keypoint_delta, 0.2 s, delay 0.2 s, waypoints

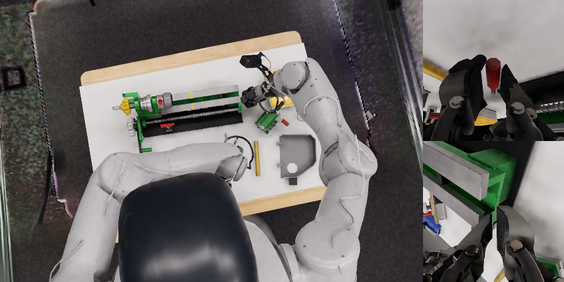R 109 1304 331, -62 78 -10, 74 62 28, 4. L 67 1322 162, 10 97 23, -90 -1 43, 13. Camera 1361, 0 99 15, 100 0 0

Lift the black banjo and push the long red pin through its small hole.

R491498498494495497500501500 L500494502513500494490500505
